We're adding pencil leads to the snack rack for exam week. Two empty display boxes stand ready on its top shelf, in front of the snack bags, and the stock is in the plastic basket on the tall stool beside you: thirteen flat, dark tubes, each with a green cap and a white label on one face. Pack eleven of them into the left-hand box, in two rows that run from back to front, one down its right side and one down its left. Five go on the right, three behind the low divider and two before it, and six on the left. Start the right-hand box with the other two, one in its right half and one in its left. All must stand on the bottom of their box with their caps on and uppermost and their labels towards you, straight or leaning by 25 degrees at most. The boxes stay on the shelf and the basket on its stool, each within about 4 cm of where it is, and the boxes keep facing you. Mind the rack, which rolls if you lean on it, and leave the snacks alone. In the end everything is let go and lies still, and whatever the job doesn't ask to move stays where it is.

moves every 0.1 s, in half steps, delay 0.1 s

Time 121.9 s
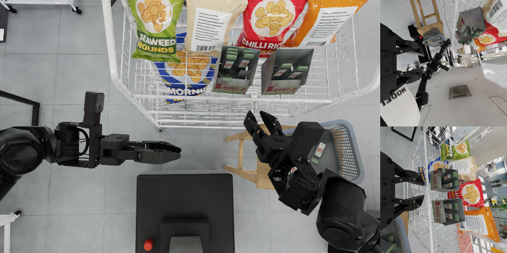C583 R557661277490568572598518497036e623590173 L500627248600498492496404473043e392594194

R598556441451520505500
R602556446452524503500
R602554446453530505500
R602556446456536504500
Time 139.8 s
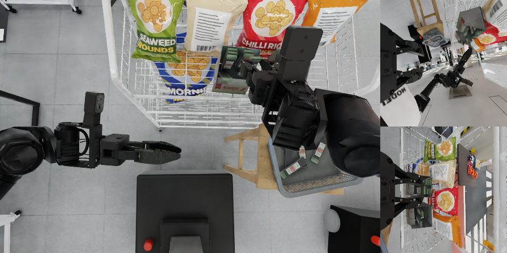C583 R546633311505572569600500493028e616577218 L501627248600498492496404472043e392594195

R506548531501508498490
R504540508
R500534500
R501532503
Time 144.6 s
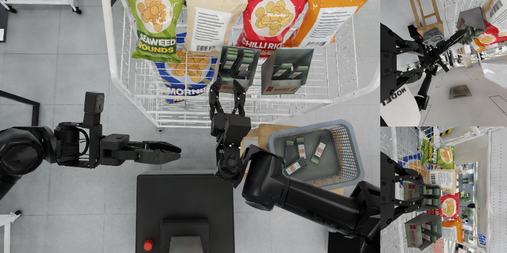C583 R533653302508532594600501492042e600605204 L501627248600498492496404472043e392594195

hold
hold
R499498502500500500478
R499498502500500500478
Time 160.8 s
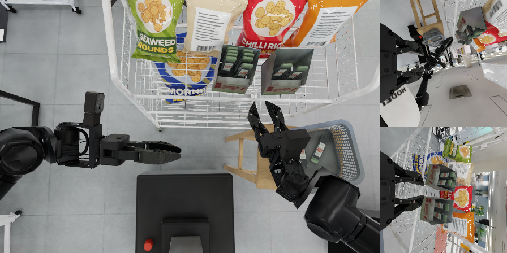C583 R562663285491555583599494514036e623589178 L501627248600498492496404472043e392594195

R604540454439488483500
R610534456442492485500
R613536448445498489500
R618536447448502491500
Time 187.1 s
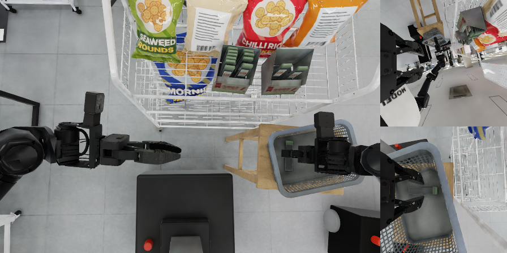C583 R601705245500600500600500492042e624586190 L501627248600498492496404472043e392594195

R500512500
R502508501
R501504503
hold
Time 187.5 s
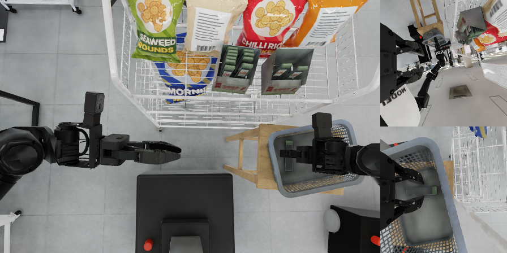C583 R601706245500600500600500492042e623587191 L501627248600498492496404472043e392594195

hold
hold
R499500502500498500477
R499500502500498500477
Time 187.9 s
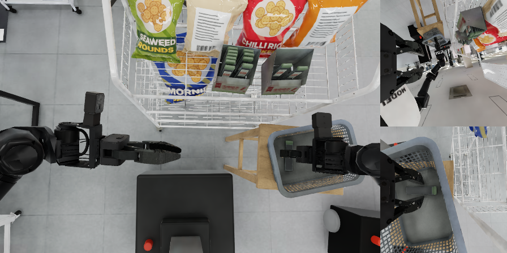C583 R601706246500600500600500492038e623587191 L501627248600498492496404472043e392594195

R500500500500500500482
R501498496500500500492
R502498497500500500492
R501498496500500500492
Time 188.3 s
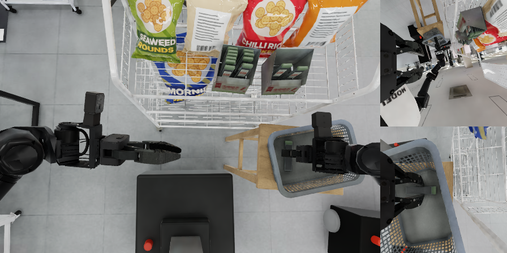C583 R601706246500600500600500493029e624587191 L501627248600498492496404472043e392594195

R501484498499500502490
R499468497499498504490
R492436502502494516490
R479414498502490526490
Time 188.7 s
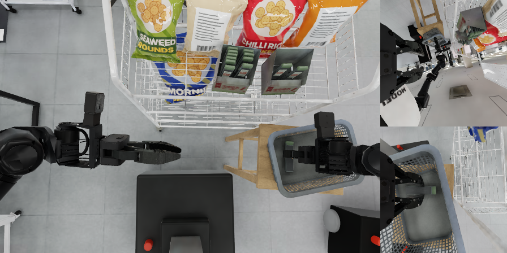C583 R600701245496600500600504494028e626583190 L501627248600498492496404472043e392594195

R466402501504486537490
R448402501506484548490
R438406509508486552490 L506500502
R432410514508490552490 L511502505
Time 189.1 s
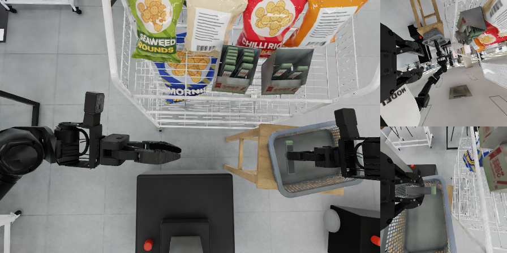C583 R588680246461592502592539505028e632570188 L501627248600498492496404472043e393594195

R424414523510494550490 L525504512
R422416529511496551490 L538508516
R419418534513496552490 L553510522
R420422535512498549490 L561512527
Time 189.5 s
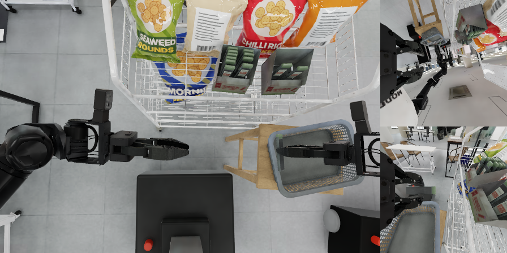C583 R570661251428570506570571513028e633567188 L508629251600498493496404472043e397598198

R416420537513500552490 L567510526
R415418539513500552490 L568510524
R417420540513498552490 L564508519
R417416540512498554490e467572514 L559506516
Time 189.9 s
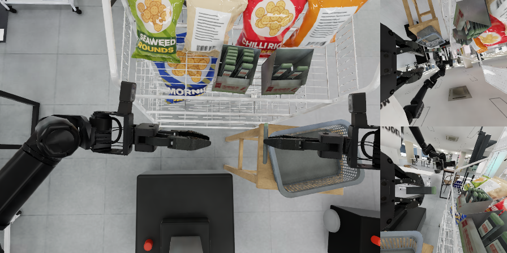C583 R555647257409541509542589519028e631573189 L520630255600498493496404473043e405603203

R425422539510498550490e462572517 L545504512
R429426536509496547490 L536504508
R452448528507498532490 L523504506
R469468517504498519490 L517502504
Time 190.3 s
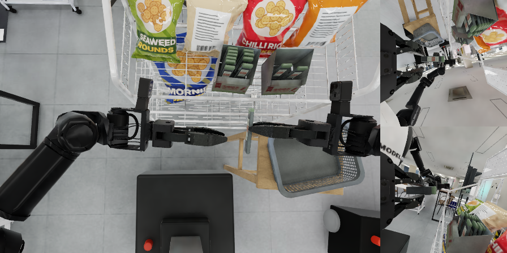C583 R538630264400505508507596527028e624585192 L529631257600498492496404473043e412605207

R490486508502500508490 L508502503
R495496504
hold
hold
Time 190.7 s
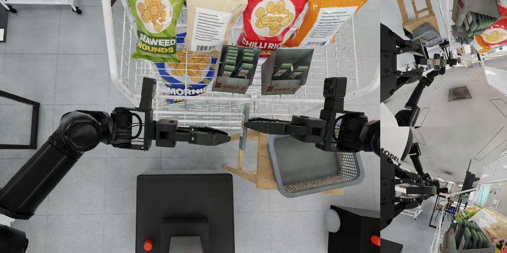C583 R537628265400501508503596527028e622588194 L530631257600498492496404473043e413606207

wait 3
L513498499
L528496497
L542494495
L551494493
L538496494
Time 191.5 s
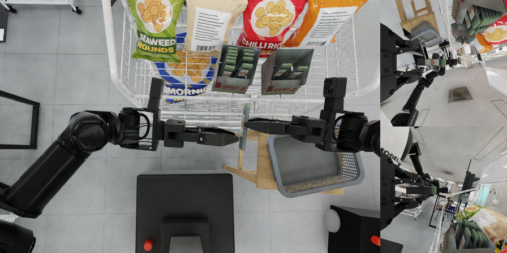C583 R537629265400501508504596527028e622588194 L537631257600499493497404472043e417607208

L525496495
L510500500
L504500498
hold
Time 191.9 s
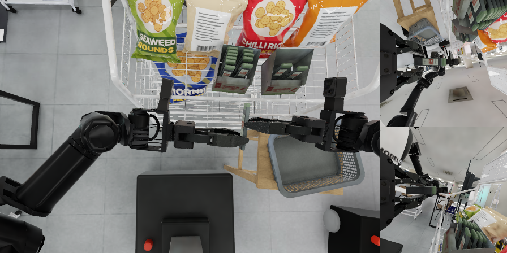C583 R537628265400501508504596527028e622588194 L540631257600499492496404472043e419608208

hold
hold
L500500500500500500476
L500500500500500500476
L500500500500500500481
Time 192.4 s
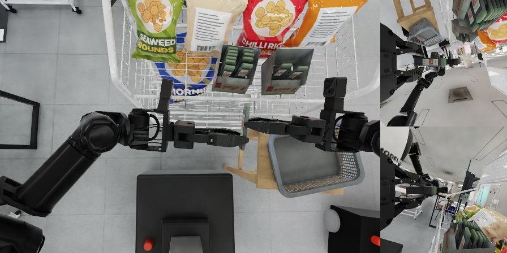C583 R537628265400501508504596527028e622588194 L540631257600499492496404472029e419608208

L500498500500500500491
L500500500500500500491
L500500500500500500491
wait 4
R500500500500500500516
R500500500500500500516
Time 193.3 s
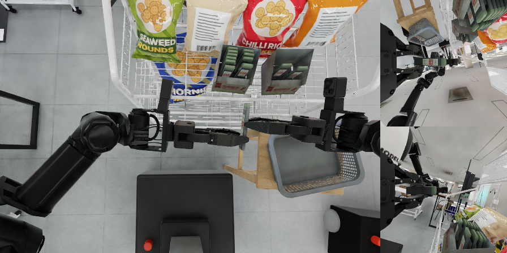C583 R537628266400501508504596527030e622588194 L540631257600499492496404472029e419608208

R500500500500500500513
R500500500500500500506
hold
hold
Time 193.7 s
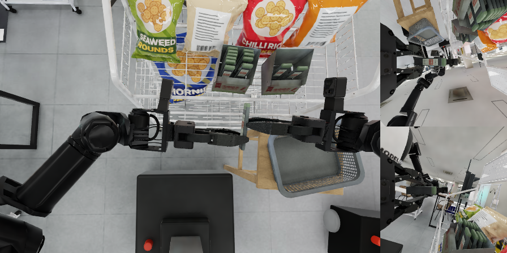C583 R537628266400501508504596527043e622587194 L540631257600499492496404472029e419608208

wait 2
R503498499496502492500
R506496499491502484500
R509490504485504468500 L497506508510498510490
R512490508479508457500 L493514514520494521490
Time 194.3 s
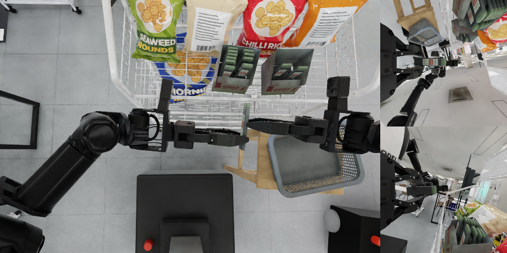C583 R538629266402515510517597519043e625584194 L541632257600502493499405470029e418608208

R510482517479508457500 L485520529536490536490
R505488521479508457500 L481530538548486550490
R499494526479514457500 L477532545560484560490
R498500528480520455500 L475534548563482567490
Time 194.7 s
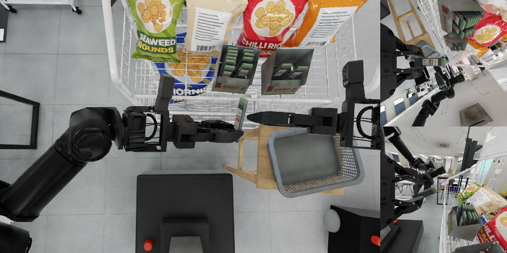C583 R539628270411545513545589503043e628576195 L538639263595532506530420447029e414606208

R496506527480526455500 L476532549566482569490
R494506527478530454500 L478536546568484571490
R494506523480538455500 L485532540563484567490
R493502522483546457500 L490530537561486563490
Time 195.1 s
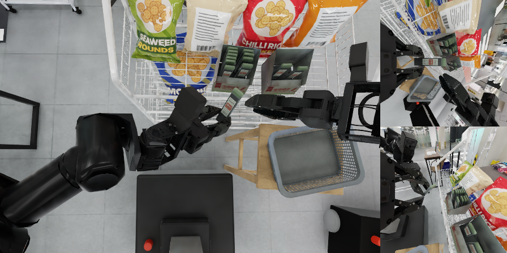C583 R541630277437575521571567476043e629572198 L530648276564564543568479430029e416605210

R491502520485548458500 L494526530552488555490
R485500526487546462500 L496524524543490546490
R481496524494532474500 L499518516526494530490
R480492515498520484500 L501512506513498516490
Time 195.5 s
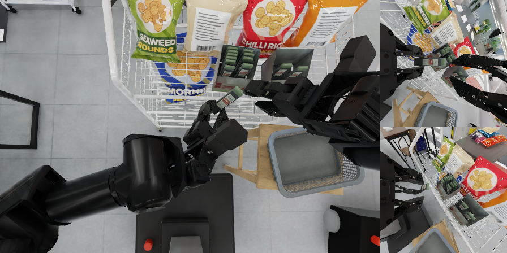C583 R542631283471592528573540445043e624578204 L527654282534563570573530438029e428609213

R492496509500510493500 L499502509507498507490
R490498500
hold
hold
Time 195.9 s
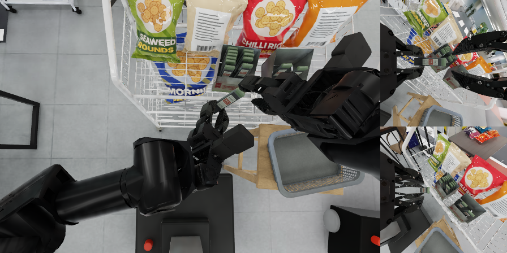C583 R540631284477593529571536440043e619582209 L527654283530561573572536440029e431609214

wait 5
R495512507
R492526512499498502500
R488542514
R489550517e490502515
R490540510e493496514
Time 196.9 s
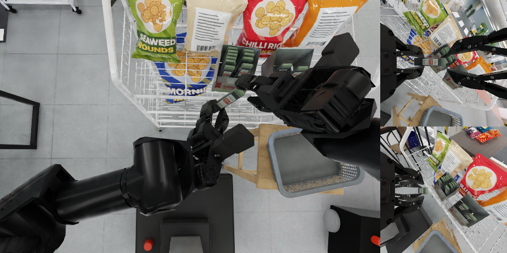C583 R538636287476593529571537441043e618584210 L527654283530561573572536440029e431609214

R497526505
R498510503
R497504501
hold
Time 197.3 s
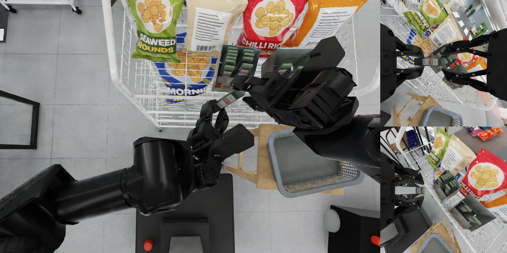C583 R537641288476593528572536440043e617584211 L527654283530561573572536440029e431609214

hold
hold
R500500500499500502476
R500500500499500502476
R502500501500500500481
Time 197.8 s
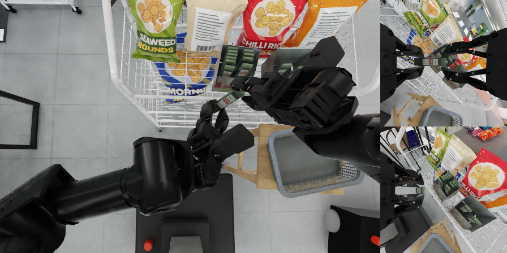C583 R537641288476593528572536440034e617584211 L527654284530561573572536440029e431609214

R502500501500500500492
R502500501500500500492
R502500501500500500492
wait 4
L501500498500500500515
L501500498500500500516
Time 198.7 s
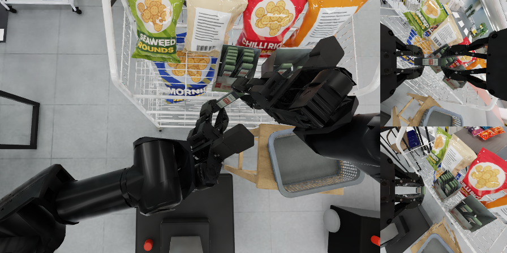C583 R537641288476593528572536440029e617584211 L527654284530561573572536440030e431609214

L498500499500500500513
L498500499500500500506
hold
hold
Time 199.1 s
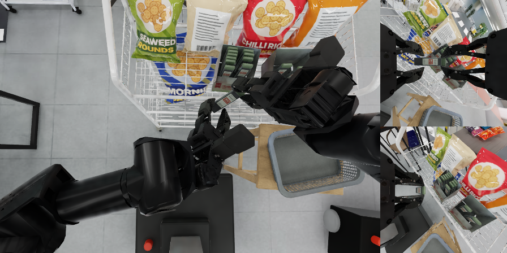C583 R537641288476593528571536440029e617584211 L528654283530561573572536440042e430609214

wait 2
L498496496498500499500
L496494492497502498500
L487482479484506482500
L480474469469508464500
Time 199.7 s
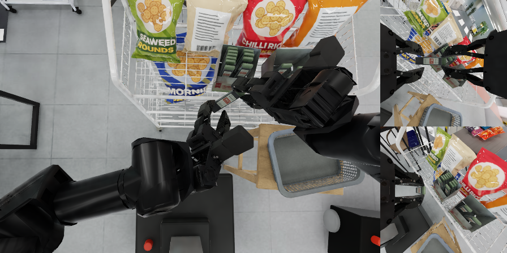C583 R537641288476593528572536440029e617583212 L527653280536564568572528436042e425608212

R501496503503496495490e504484508 L465462462458510452500
R503494507507492493490e507480512 L456458458451512445500
R512482518518482481490 L441452455446512441500
R519476525527472470490 L434452451441514438500
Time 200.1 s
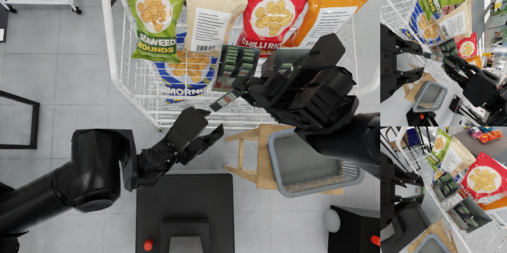C583 R539639290480592533578535447028e618580213 L522644268568562538564473428042e406601205

R521466533535466463490 L430452450440514435500
R527464535537462460490 L423458453439512437500
R524466536537462460490 L429462452441514441500
R522470535537462460490 L437464454445514443500
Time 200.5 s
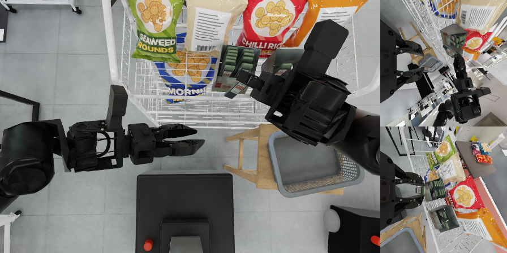C583 R544632298494584554595521478028e619576214 L509633255595531505528421446042e392593196

R512482525532466466490 L450470463452510453500
R509492518527472470490 L458478469459508460500
R504502508516484480490 L476486479475506473500
R499504502507492490490 L490496490485502487500
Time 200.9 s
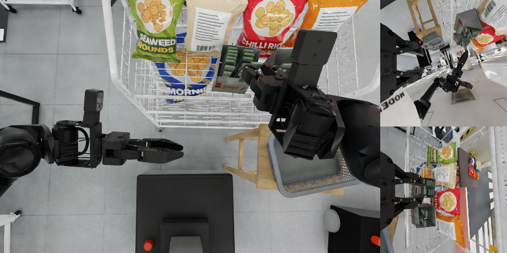C583 R546629302498573568600504499028e620574214 L501627249600503494501405468042e391593195

R497502501502496497490 L498496496495502494500
hold
hold
hold
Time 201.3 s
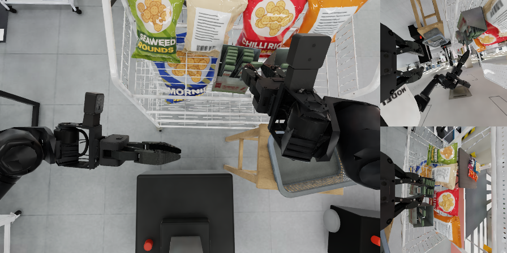C583 R546629302499572569600501501028e620574214 L500627247600499492497404473042e391593195

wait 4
R500502507501506498490
R502504516501512498490
R501516523501518498490
R504526527501522498490
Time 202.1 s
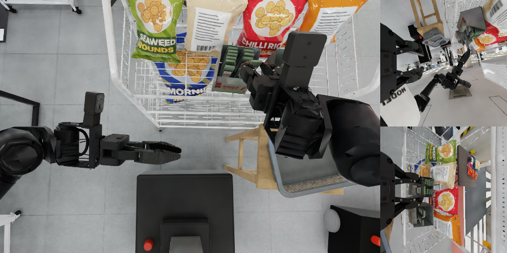C583 R546630305503571570600500496028e618576216 L501627248600498492496404473042e392593195

R500550514498514499490
R502560504
R504546498
R502538497
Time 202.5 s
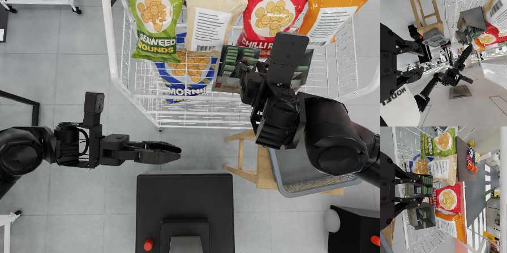C583 R546638308509571570599499488028e613581218 L501627248600498492496404473042e392593195

R500536500
R503540495
R502528497
R501522498
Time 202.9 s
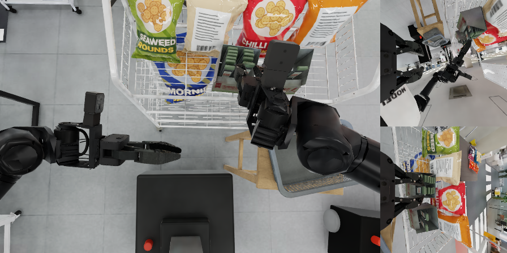C583 R546644308509571570599499488028e612584218 L501627248600498492496404473042e392593195

R501520498
R502520497
R501520498
R501516498
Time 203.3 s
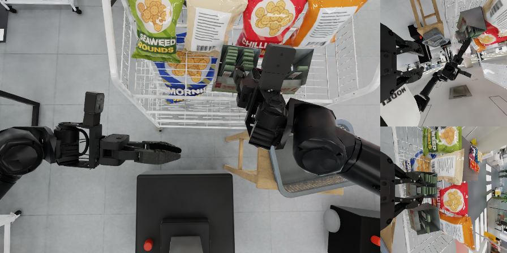C583 R546647308509571570599499488028e612585217 L501627248600498492496404473042e392593195

R501516498
R501514498
R501512498
R501506498
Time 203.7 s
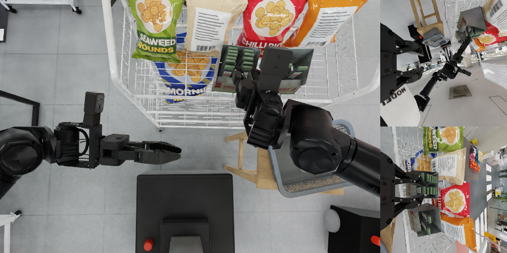C583 R546649308509571570599499488028e611585217 L501627248600498492496404473042e392593195

R501504498
hold
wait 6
R500500500500500500514
R500500500500500500508
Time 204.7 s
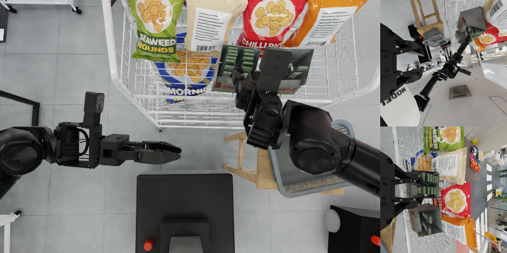C583 R546650308509571569599499488029e611586217 L501627248600498492496404473042e392593195

R500500500500500500506
hold
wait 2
R499486487
R496474473
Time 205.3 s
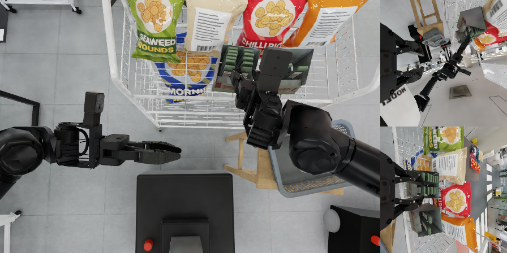C583 R546650307510571569599499488036e612585217 L501627248600498492496404473042e392593195

R494452448
R495434429
R499436420
R505446418
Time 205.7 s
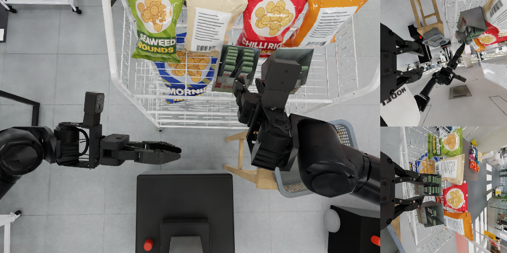C583 R545640296510571569599499487036e616583214 L501627248600498492496404473042e392593195

R506466438
R503478461
R502490482
R502496494
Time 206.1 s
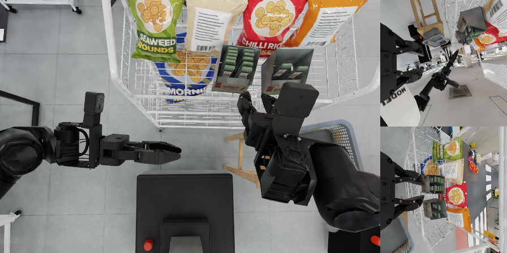C583 R546634285509571569599499488036e620580209 L501627248600498492496404473042e392593195

hold
hold
hold
hold
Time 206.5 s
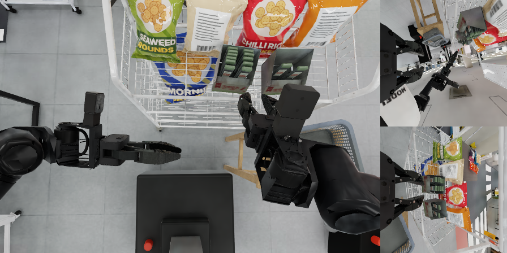C583 R546633285509571569599499488036e621580209 L501627248600498492496404473042e392593195

hold
hold
hold
hold
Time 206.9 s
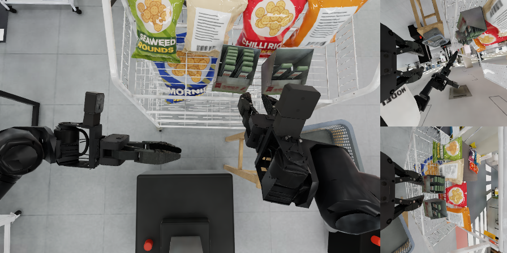C583 R546633285509571569599499488036e621580209 L501627248600498492496404473042e392593195

hold
hold
hold
hold
